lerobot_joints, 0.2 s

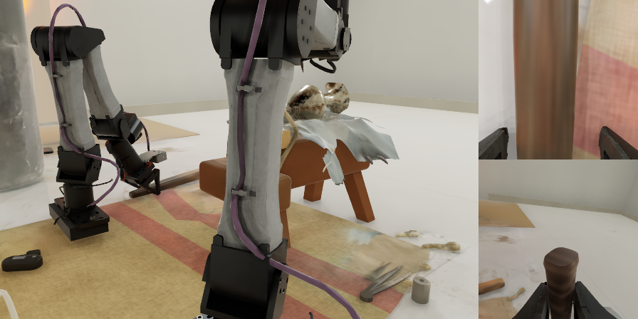R joints 28 97 83 16 -35 -12, 412 25 425, 46 89 3, 86 -45 24, 15. L joints 38 84 19 4 15 21, 233 430 16, 52 9 -85, 22 -98 3, 58. Camera -232 -592 388, 60 76 -25, 79 -62 0
{"right_j1.pos": 27.6, "right_j2.pos": 96.9, "right_j3.pos": 82.7, "right_j4.pos": 16.3, "right_j5.pos": -35.3, "right_j6.pos": -12.4, "right_grip.pos": 17, "left_j1.pos": 38.4, "left_j2.pos": 83.9, "left_j3.pos": 18.7, "left_j4.pos": 4.0, "left_j5.pos": 14.7, "left_j6.pos": 21.3, "left_grip.pos": 65}

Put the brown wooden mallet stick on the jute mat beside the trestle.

{"right_j1.pos": 27.6, "right_j2.pos": 96.9, "right_j3.pos": 82.7, "right_j4.pos": 16.3, "right_j5.pos": -35.3, "right_j6.pos": -12.4, "right_grip.pos": 0, "left_j1.pos": 38.0, "left_j2.pos": 85.4, "left_j3.pos": 18.5, "left_j4.pos": 8.7, "left_j5.pos": 14.3, "left_j6.pos": 21.0, "left_grip.pos": 65}
